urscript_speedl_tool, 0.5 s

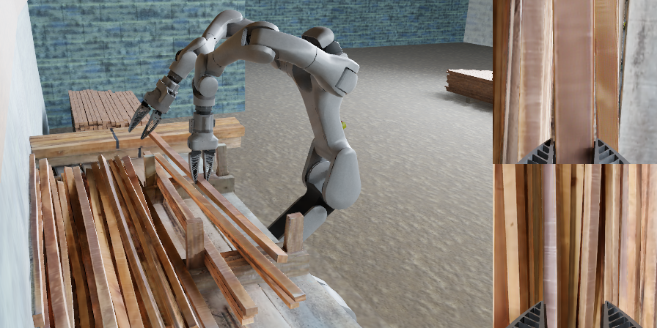R -415 569 1912, -57 79 -21, -74 -61 -29, 46. L -162 682 1716, -7 100 -4, 91 8 41, 31. Base. Camera 908, 0 34 94, 100 0 0

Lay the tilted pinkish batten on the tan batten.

speedl(in_tool([0.000, 0.000, -0.001, 0.00, -0.01, 0.00]), a=5) # right
rq_move(156) # right
speedl(in_tool([-0.001, 0.030, 0.033, 0.01, 0.00, 0.00]), a=5) # left
rq_move(254) # left
set_base([0.000, 0.000, 0.000])
